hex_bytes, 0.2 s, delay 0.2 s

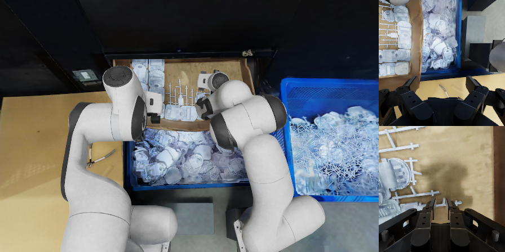R 118 1213 686, 0 88 47, 13 -47 87, 20. L -168 867 324, 1 100 -1, 1 -1 -100, 85. Camera 1622, -1 94 35, 100 1 0

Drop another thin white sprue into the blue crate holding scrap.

7FA7FC800800800800C54800800800800800800003
